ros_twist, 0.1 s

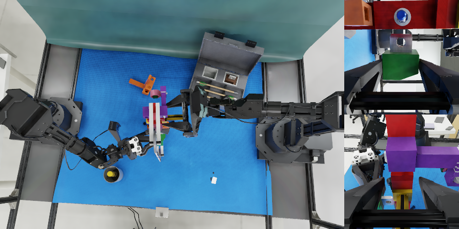R -2 7 281, -12 95 -27, 99 13 -1, 50. L -69 32 179, 43 -90 -2, 0 -3 100, 48. Camera -195 -21 1047, 25 1 -97, 8 -100 1

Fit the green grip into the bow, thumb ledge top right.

right_twist: {linear: {x: -0.001, y: -0.004, z: 0.002}, angular: {x: 0.00, y: 0.00, z: 0.00}}
right_gripper: {position: 0.050}
left_twist: {linear: {x: 0.000, y: 0.000, z: 0.000}, angular: {x: 0.00, y: 0.00, z: 0.00}}
left_gripper: {position: 0.004}
